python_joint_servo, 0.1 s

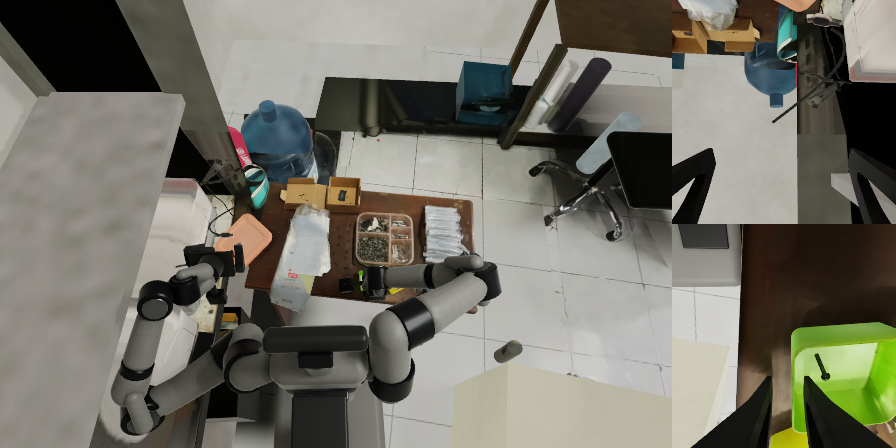R joints -65 52 -103 -119 20 52 -15, 283 -155 20, 12 -1 -99, 99 4 12, 20. L joints 50 72 126 -142 8 -67 -70, 277 252 379, 79 1 -62, -1 100 0, 89. Camera -145 -37 1281, 47 0 -88, -1 -100 0
right.servo_j([-1.142, 0.904, -1.793, -2.082, 0.346, 0.910, -0.259])
right.gripper.move(0.020)
left.servo_j([0.866, 1.259, 2.200, -2.479, 0.143, -1.166, -1.229])
left.gripper.move(0.089)

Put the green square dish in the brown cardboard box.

right.servo_j([-1.147, 0.904, -1.799, -2.078, 0.325, 0.881, -0.264])
right.gripper.move(0.021)
